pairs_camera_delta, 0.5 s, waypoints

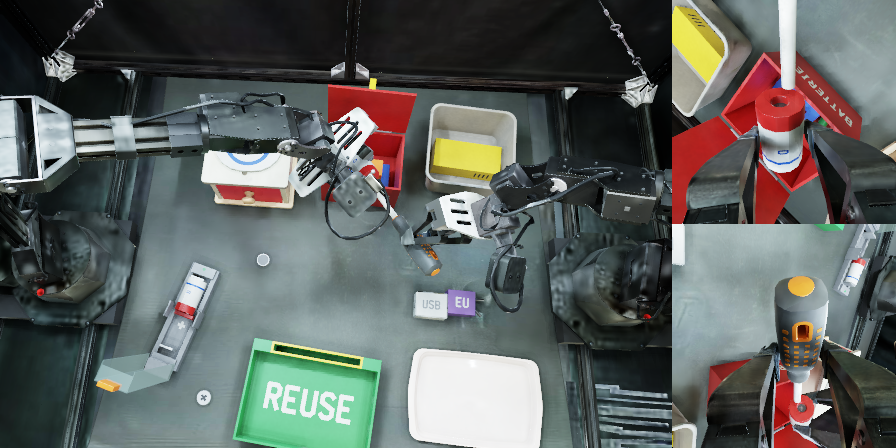R 118 23 752, -64 37 67, -74 -6 -67, 29. L 39 -95 832, 47 14 87, -70 65 27, 32. Camera 923, 1 -30 -95

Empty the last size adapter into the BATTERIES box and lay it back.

R: position x=-6 y=-13 z=+1 rotation rx=+0.3 ry=-0.4 rz=+0.9 grip=-14 | L: position x=+0 y=+0 z=+0 rotation rx=+0.1 ry=+0.2 rz=-0.1 grip=-13
